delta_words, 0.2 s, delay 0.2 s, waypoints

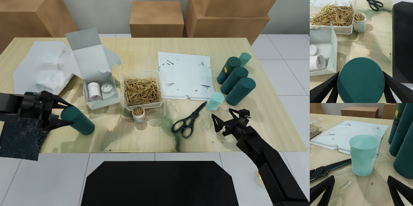R 312 566 274, -31 30 90, 95 1 32, 90. L -313 472 221, 75 64 15, 21 -2 -98, 65. Base. Camera 612, 1 86 50, 100 -1 0

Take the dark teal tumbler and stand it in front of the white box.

R tipaway 0 close 1 L right 2 down 1 away 4 tipaway 0 close 12 B500500500
